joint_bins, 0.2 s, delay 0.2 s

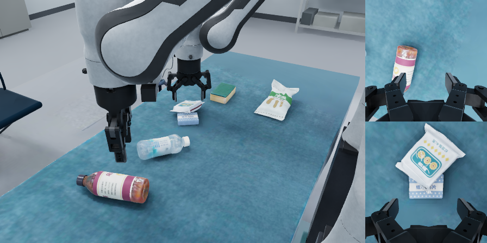R joints 4 23 14 -119 -8 141 34, 560 -77 96, 0 0 -100, -83 -56 0, 85. L joints 13 -5 0 -135 0 130 118, 479 361 223, 0 0 -100, -49 87 0, 57. Camera 123 743 621, 41 -72 -55, -87 -49 0

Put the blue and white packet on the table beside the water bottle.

130 139 125 130 124 137 130 255 128 128 128 128 128 128 128 174
